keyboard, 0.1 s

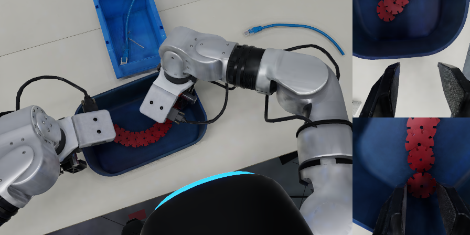R -5 657 237, -7 99 -15, -87 2 50, 31. L -171 596 118, 12 99 4, 33 -1 -94, 42. Camera 693, 0 96 30, 100 0 0

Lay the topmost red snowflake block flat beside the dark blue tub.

R> d13 r14 s1 e4 l1 x6 L> x2
